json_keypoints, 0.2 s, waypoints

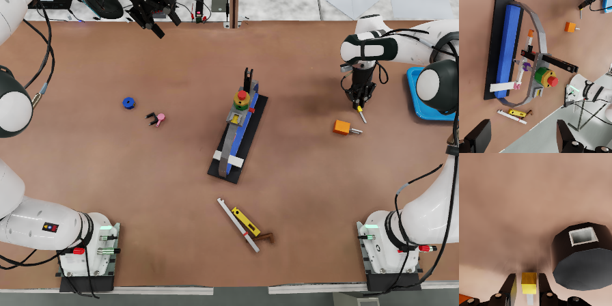R 521 -524 21, -53 -16 -83, 32 -95 -2, 26. L 514 199 454, -41 -59 -70, -5 -75 66, 70. Camera -88 36 1046, 36 0 -93, -1 -100 0
{"right": {"points": [584.7, -504.4, 121.4, 514.1, -502.1, 21.7, 528.8, -545.4, 20.8]}, "left": {"points": [562.8, 269.4, 537.6, 511.3, 165.4, 483.3, 516.0, 232.9, 424.1]}}

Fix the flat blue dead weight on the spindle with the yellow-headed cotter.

{"right": {"points": [582.2, -505.7, 120.4, 512.1, -503.9, 20.3, 526.4, -547.6, 20.1]}, "left": {"points": [562.8, 269.4, 537.6, 511.2, 165.3, 483.3, 515.9, 233.1, 424.0]}}
